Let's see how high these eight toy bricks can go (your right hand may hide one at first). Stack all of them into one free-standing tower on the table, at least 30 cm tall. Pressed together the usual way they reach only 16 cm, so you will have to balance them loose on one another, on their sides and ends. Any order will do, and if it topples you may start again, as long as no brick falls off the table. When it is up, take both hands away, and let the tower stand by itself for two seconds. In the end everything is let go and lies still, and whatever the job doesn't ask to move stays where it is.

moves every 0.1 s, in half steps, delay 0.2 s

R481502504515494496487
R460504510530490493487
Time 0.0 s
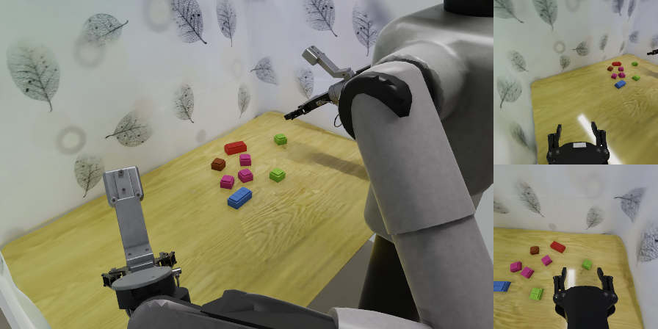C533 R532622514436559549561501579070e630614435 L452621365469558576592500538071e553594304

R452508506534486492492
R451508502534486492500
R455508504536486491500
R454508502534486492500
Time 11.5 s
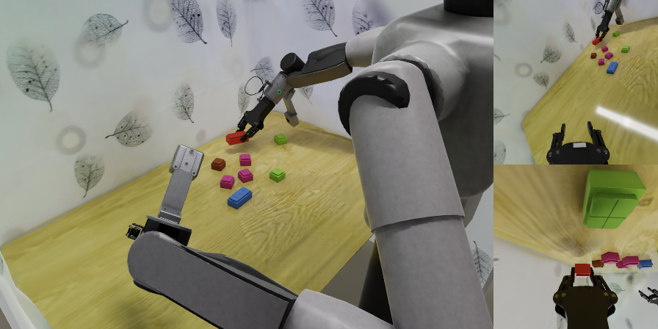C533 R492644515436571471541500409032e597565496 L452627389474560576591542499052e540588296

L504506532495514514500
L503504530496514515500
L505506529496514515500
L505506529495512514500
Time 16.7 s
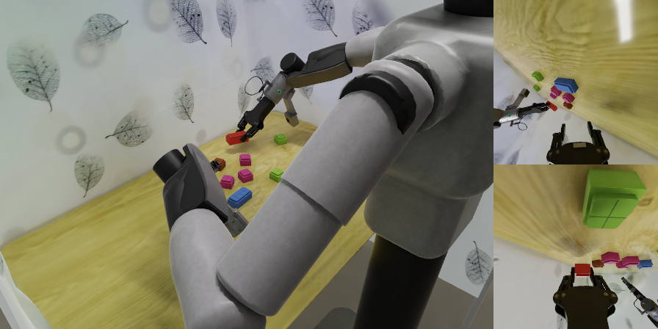C533 R492644515436571471541500409032e597565496 L473637453507559580422554468052e490591324

L509498518498518514500
L513502520496526521500
L515498526495528524500
L515498526497528525500
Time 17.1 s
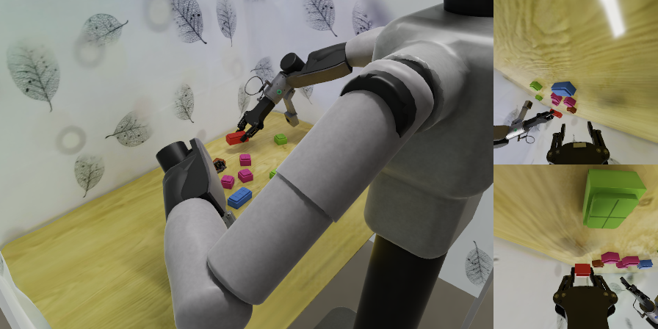C533 R492644515436571471541500409032e597565496 L476638456512562577411541480052e486590328

L517500525497530525500
L517502522495530524500
L509500516497516512500
L509500516497516512500
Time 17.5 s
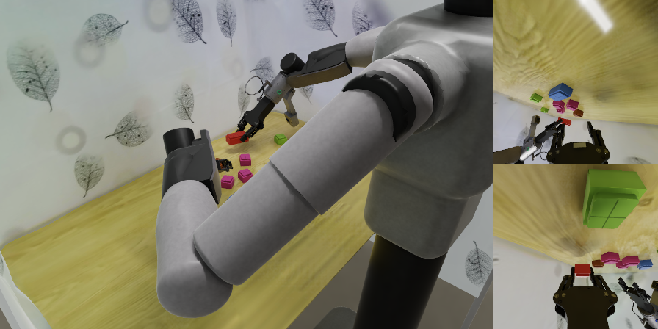C533 R492644515436571471541500409032e597565496 L479638461516568572403524499052e481587335

L509504516496522518500
L509500516496518515500
L508502514497514512500
L510506513495516514500
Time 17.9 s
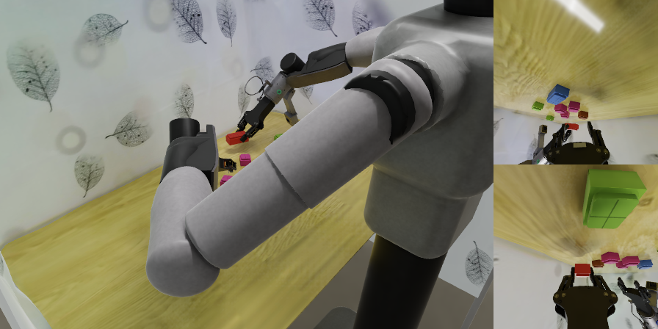C533 R492644515436571471541500409032e597565496 L481639463517571569402515509052e478585340

L508504514496518515500e476470528
L506500511497512510500e476466521
L498504507498506507500
L496510505499504506500
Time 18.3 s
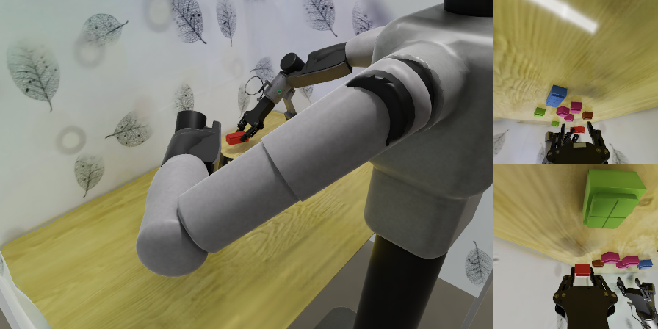C533 R492644515436571471541500409032e597565496 L484640466519574565402507521052e475582344

L502510506
L504508505498504501500e488484511
L502508506e487480512
L495506504499502506500
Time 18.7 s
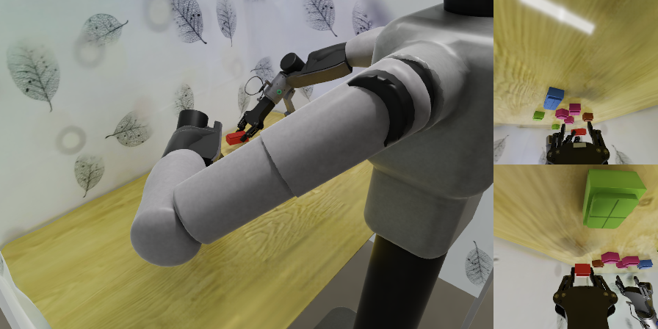C533 R492644515436571471541500409032e597565496 L484642467519575564403505523052e474580346

L497508502
L501506504500502503500
L502506506e493486510
L502506506500504503500e491484512
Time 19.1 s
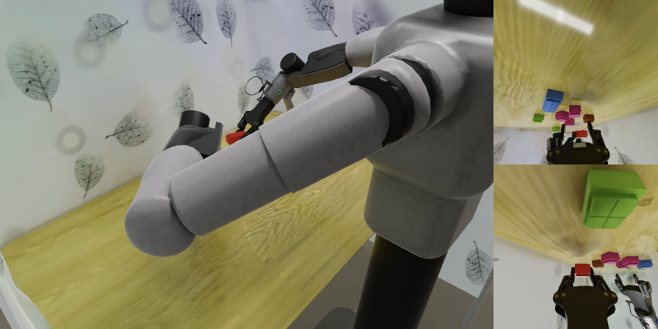C533 R492644515436571471541500409032e597565496 L484643467518576563403503524052e472577348

L497506502
L500506503
L504506505498502501500
L502508506
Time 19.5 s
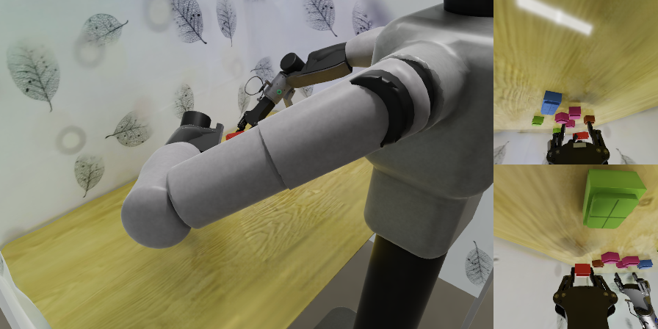C533 R492644515436571471541500409032e597565496 L484645468518576562403501526052e471576350

L501506504500502503500e493486510
Le492484506
L497500500
hold
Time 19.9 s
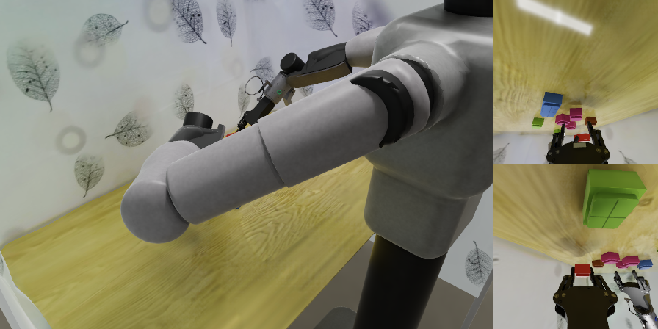C533 R492644515436571471541500409032e597565496 L485646469518577562404500527052e471575351

hold
hold
R482494496489512498500
R467486493479524498500
R456486485474528499500
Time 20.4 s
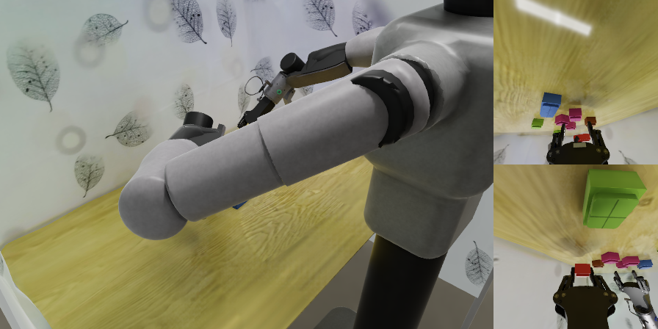C533 R491643516436571471539498408032e597565496 L485646469517577562404500527052e471575351

R459488486474528499500
R460490487474528499500
R460492487474526499500
R465496487474526502500
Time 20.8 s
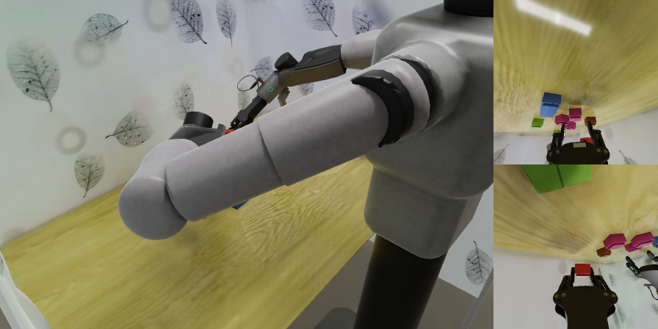C533 R482640514430566473517479404032e593567494 L485646469517577562404500527052e471574351

R466498485472526503500
R472502486471526505500
R472502486472526506500
R480506487471526505500
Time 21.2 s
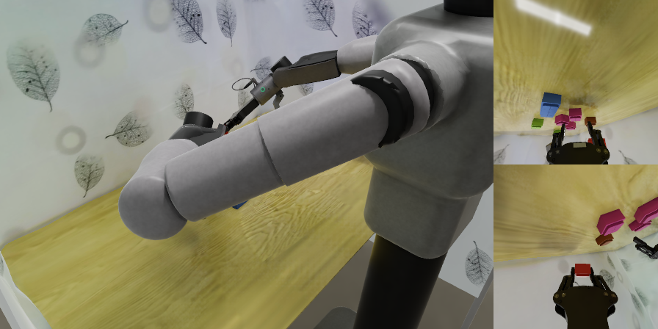C533 R476638512424560474502463407032e592571493 L485646469517577562404500527052e471574351

R482504483471524505500
R484504485471524505500
R484504485471524505500
R486504485471524505500
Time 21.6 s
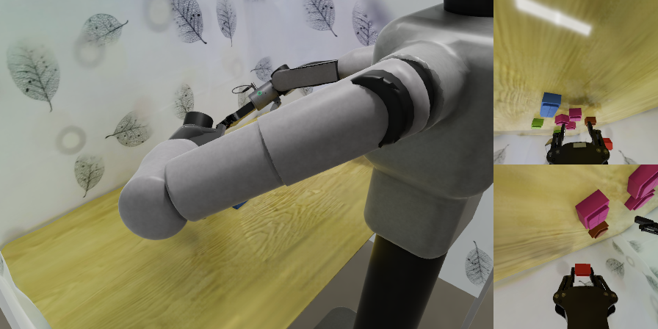C533 R472638511417552479486444418032e593576490 L485646469517577562404500527052e471574351

R488504484471524505500
R492504486471524505500
R493504488471524505500
R496504491470524503500
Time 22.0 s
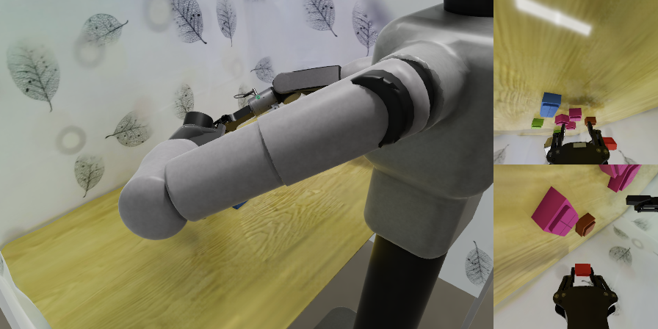C533 R468637509411544485474426437032e595582488 L485646469517577562404500527052e471574351

R497504490468524501500
R498504491470524500500
R498504491471524502500
R498504491470524500500
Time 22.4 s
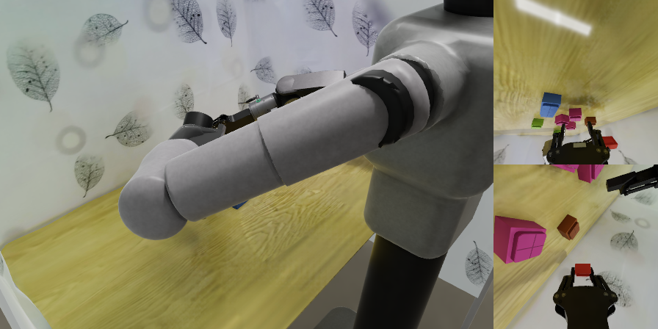C533 R468638509409541492466416458032e598587485 L485646469517577562404500527052e471574351

R501506492469522499500
R502502493472522499500
R502504496470524497500
R504502495469524496500
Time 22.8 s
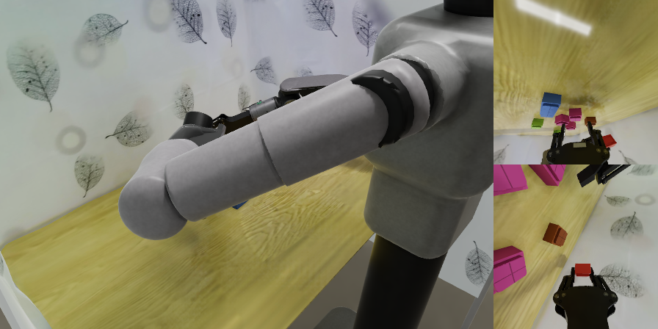C533 R468638509408540500460410483032e601592482 L485646469517577562404500527052e471574351

R505500496469522496500
R506500495469522496500
R508500497471522495500
R508498497471520495500
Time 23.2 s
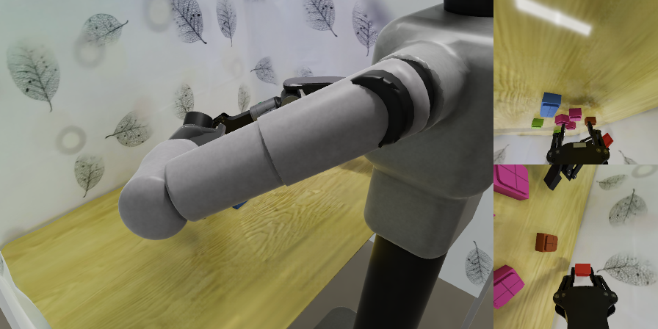C533 R469638510411545507457411514031e603596478 L485646469517577562404500527052e471574351

R508498497468520494500
R510498497468520494500
R509496496468520494500
R510496497470520493500
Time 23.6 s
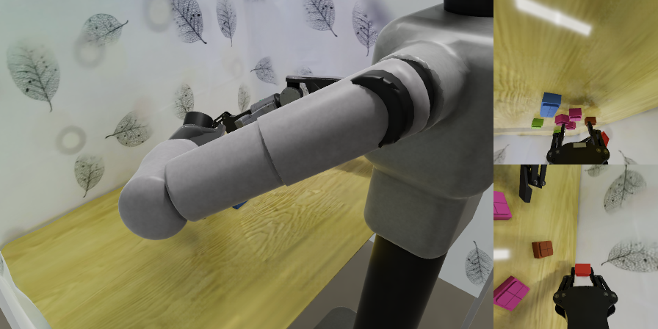C533 R471638511414550510456418537031e603598476 L485646469517577562404500527052e471574351

R512494496470518493500
R514494495467518493500
R512494496467518493500
R512492493467518493500
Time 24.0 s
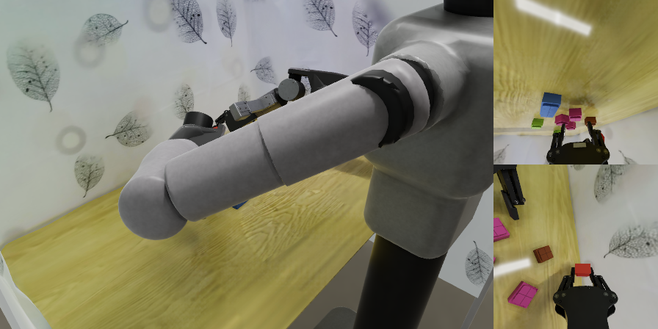C533 R475638511420559510460434564031e602599475 L485646469517577562404500527052e471574351

R514492495467518493500
R515490494468516494500
R515490494468516494500
R517492492467516493500
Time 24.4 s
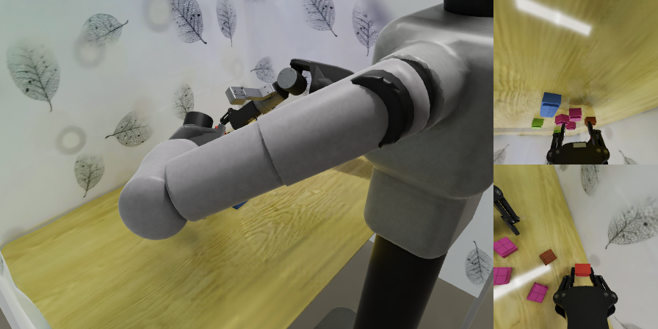C533 R478637510424565505466454582031e601599474 L485646469517577562404500527052e471574351

R516492491467516493500
R514490492469516496500
R511492492474512495500
R508496491479508496500
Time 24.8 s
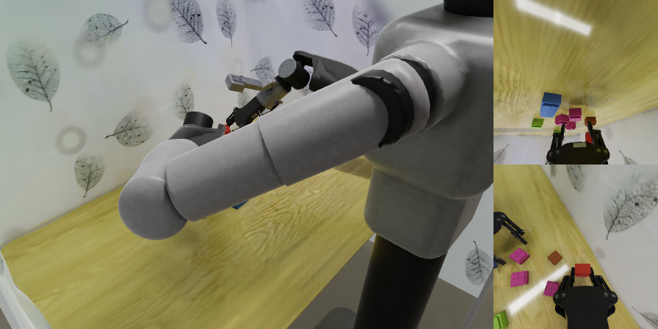C533 R482636509428570498475477594031e600599473 L485646469517577562404500527052e471574351

R507496492480508497500
R510496490479510496500
R510498490479510496500
R504496492486506498500
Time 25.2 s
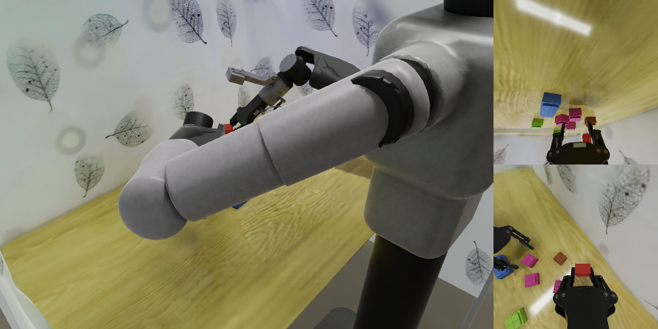C533 R484636508430571493480491598031e599599473 L485646469517577562404500527052e471574351

R501498494493502500500
R499498496
hold
hold
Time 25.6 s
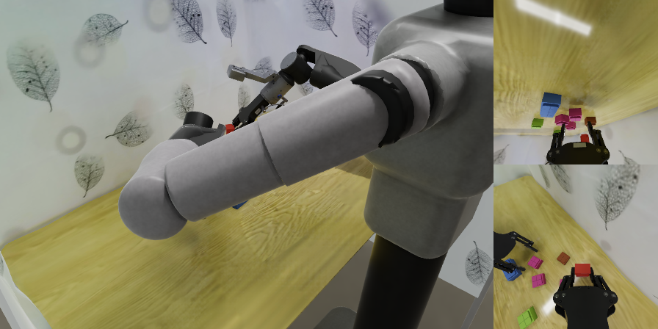C533 R485635507431572490484499599031e599600473 L485646469517577562404500527052e471574351

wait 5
R487504477
R475508454
R469510443
R472510446
R478508454
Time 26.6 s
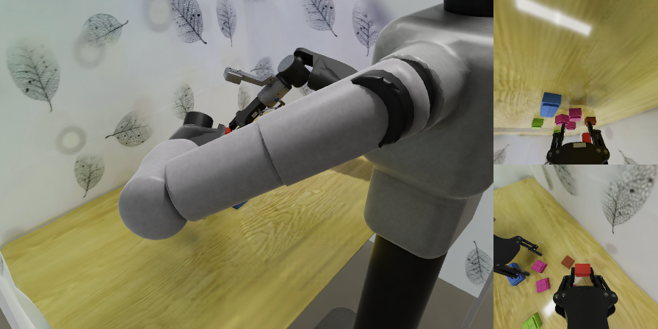C533 R482636501431571489484500599031e597601471 L485646469517577562404500527052e471574351

R481506462500498497500
R486510475
R489510486
R496510495
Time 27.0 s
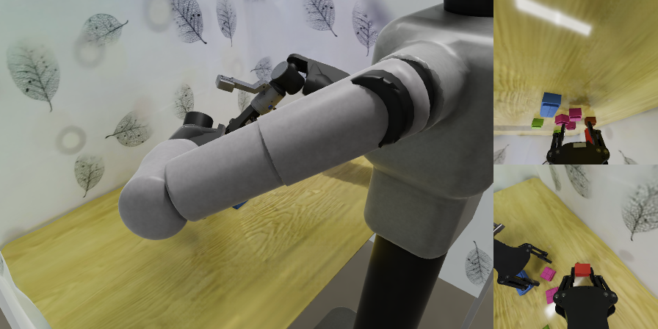C533 R477638492431572488483500599031e595603467 L485646469517577562404500527052e471574351

R500512497
R501510502
R501508502
R501508502502502499507
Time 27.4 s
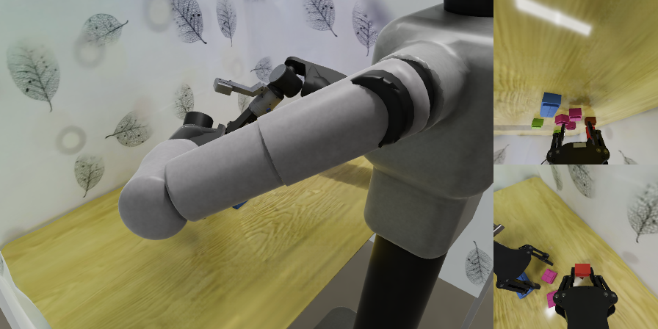C533 R477639491431572488483500599031e594603466 L485646469517577562404500527052e471574351

R503508500
R504508502500502497514
R504508502
R503498500500500500511
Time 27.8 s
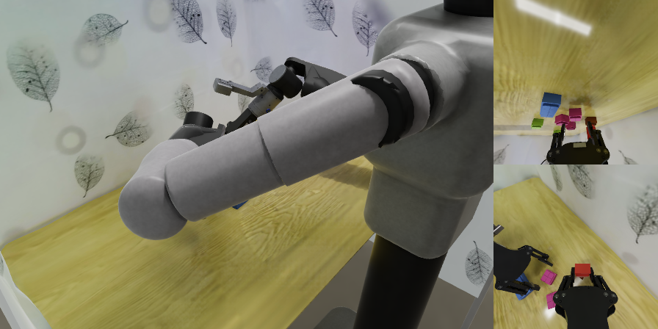C533 R477640491431572489484500599035e594603466 L485646469517577562404500527052e471574351

R503490500
R510476503
R515464504
R523442507501500502512
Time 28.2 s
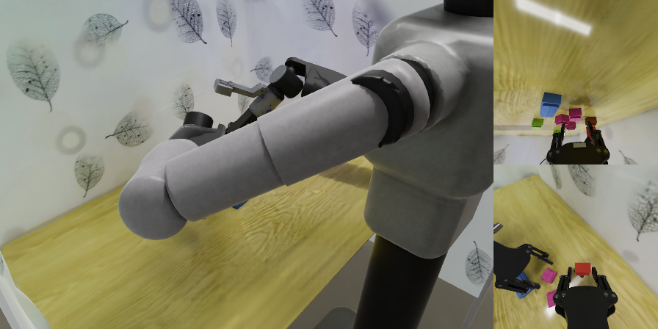C533 R478639491432572489484500599046e595603466 L485646469517577562404500527052e471574351

R529428508501500502512
R517450510501500502508
R503478508
R500494503
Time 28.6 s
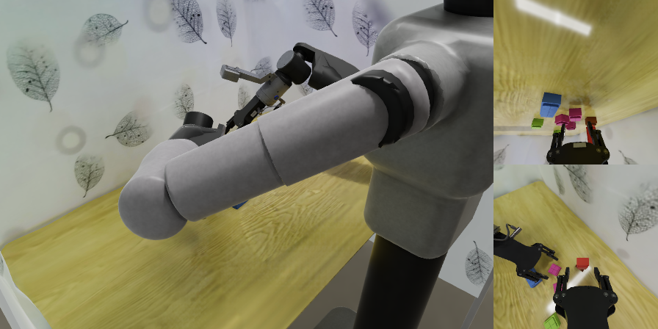C533 R482630492432572488484500599057e598602469 L485646469517577562404500527052e471574351

R500494503
R500496503
R498496501
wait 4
L501512502
L504524502499502498500
L506528501
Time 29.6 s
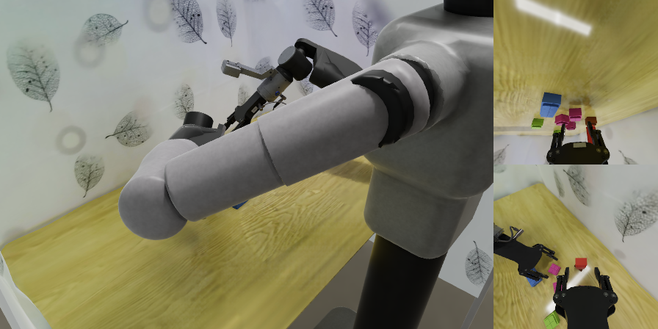C533 R483628492432572489484500599058e598602470 L484646469517577562404500527052e471575351

L507528502
L506526505
L506526505
L504516502e497494510
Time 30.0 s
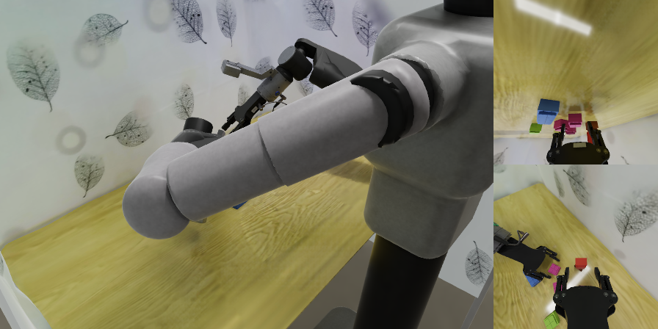C533 R483628492432572489484500599058e598602470 L485650470518577562404500528052e471576353

L504508499499500498474e495490506
L497502500500500500474
L496502501501500502484
L499502498500500500495
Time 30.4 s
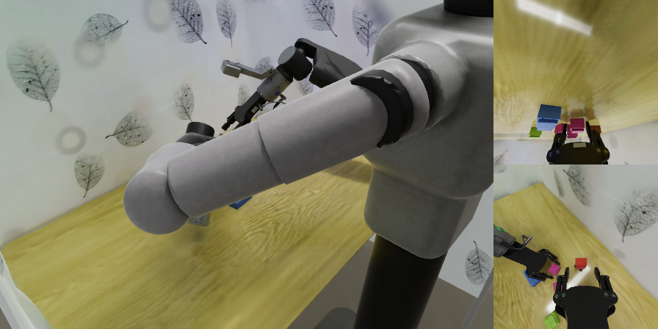C533 R483628492432572489484500599058e598602470 L486653470519577562404501528031e471575355

L499502498500500500495
L499502498500500500495
L499490496500500500505
L498478494
L499456496
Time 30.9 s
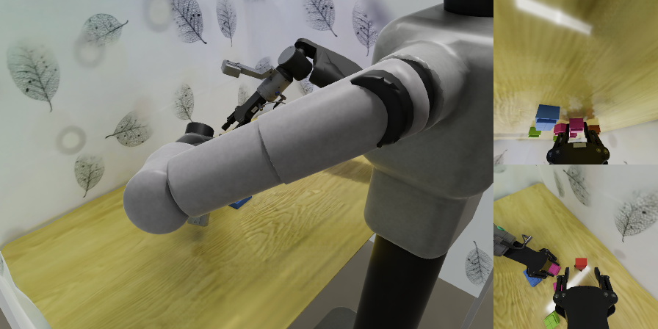C533 R483628492432572489484500599058e598602470 L485653470519577562404501528031e471575354

L499442498
L498458501
L498482504
L500496503
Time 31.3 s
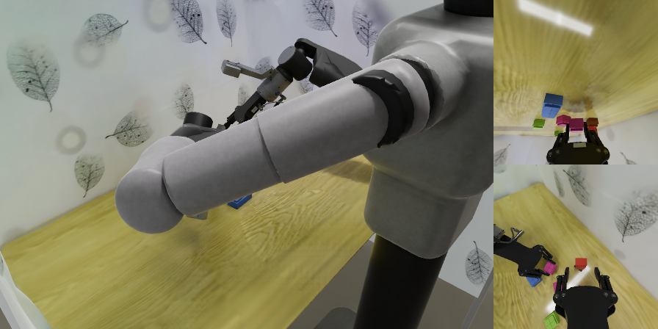C533 R482628492432572489484500599058e598602470 L485645469519577561404501528031e470573352

L500496503
L500496503
L500496503
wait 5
R520496510494492489500
R542492519489484476500
R543504533493486470500
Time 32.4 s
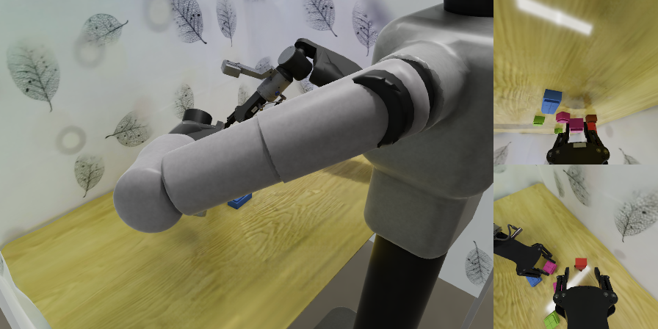C533 R484628491434573484481503598058e598599473 L485644469519576562404501528031e469572352

R529516528494490472500
R521528514495492474500
R516530511497494477500e483448538
R511530504500496480500e486454531
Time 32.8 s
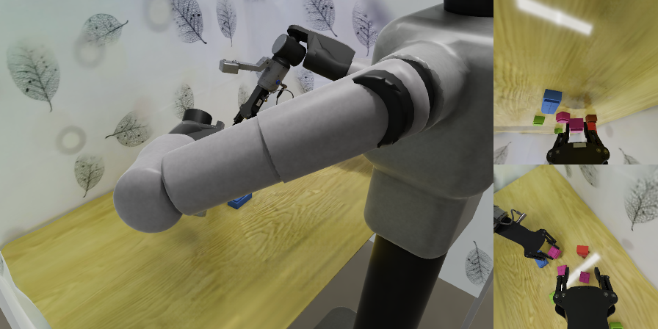C533 R490629495449582475474513596058e596591481 L485644469519576562404501528031e469572352

R514532512506498481500
R507526502506500485500
R503524498506500488500
R502520499506500491500e490480510
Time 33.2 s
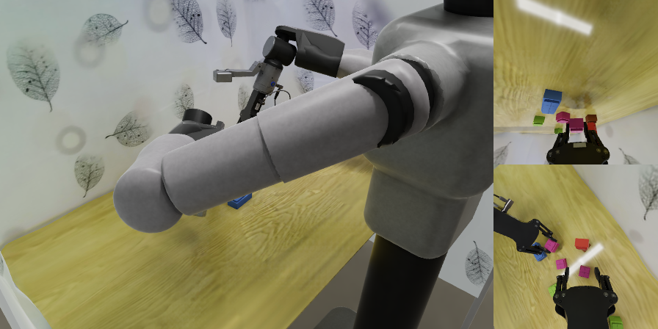C533 R492636496462589475474516595058e592583486 L485644469519576562404501528031e469572352

R503518500506502491500e494478512
R507514510508502491500
R505512506508502494500
R506510505508504494500
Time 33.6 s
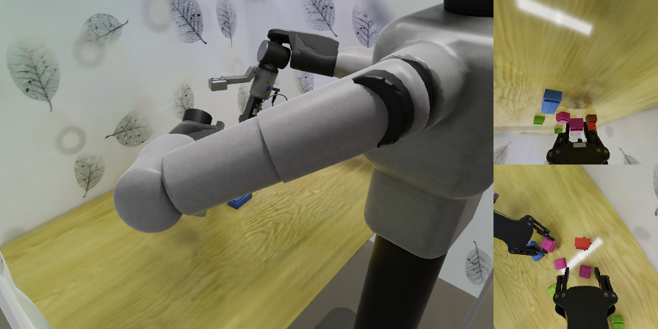C533 R492639495467592478476514596058e590581487 L485644469519576562404501528031e469572352

R506508501508504494500
R505506504508506494500
R507504502508506494500e500488507
R507504502508506494500e499488508
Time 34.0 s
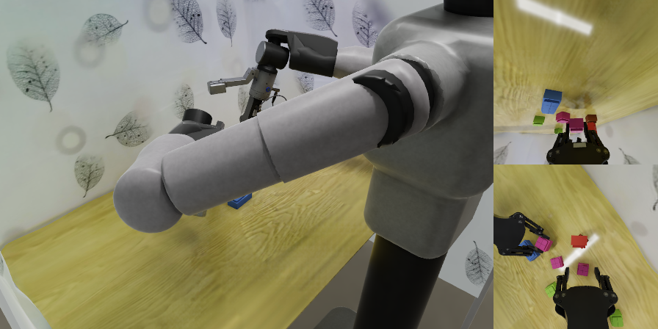C533 R493639496469594484479510597058e590580487 L485644469519576562404501528031e469572352

R510502510511506492500
R510504507510508490500
R510504503510510487500
R514512519515510486500e487408535
